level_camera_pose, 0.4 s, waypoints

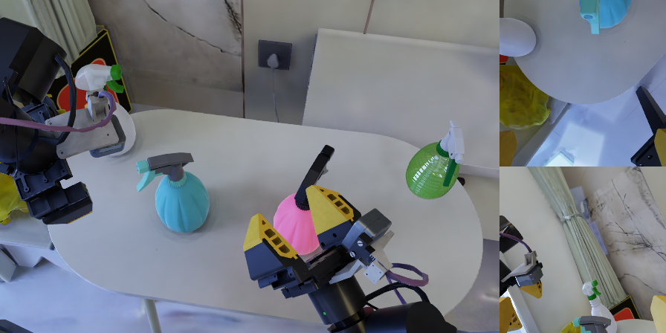R 46 512 266, -47 -37 80, 69 41 60, 92. L -241 554 345, 8 96 28, 44 22 -87, 92. Camera 819, 0 85 53, 100 0 0
R512628317453463580569541560092 L440639336508596528544522413092

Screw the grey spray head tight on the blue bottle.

R510630315449465578569537562093 L441637337510594531544524413093
